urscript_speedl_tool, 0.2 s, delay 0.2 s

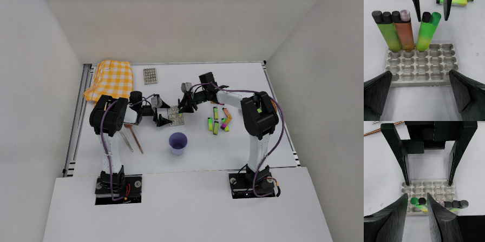R 2 823 504, -93 32 -18, -17 5 98, 27. L -55 890 513, 98 17 14, 14 0 -99, 90. Camera 917, 1 88 47, 100 -2 0

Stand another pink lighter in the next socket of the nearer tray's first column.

speedl(in_tool([0.012, -0.021, -0.125, -0.08, -0.28, -0.13]), a=5) # right
rq_move(158) # right
speedl(in_tool([0.000, 0.000, 0.000, 0.00, 0.00, 0.00]), a=5) # left
rq_move(17) # left
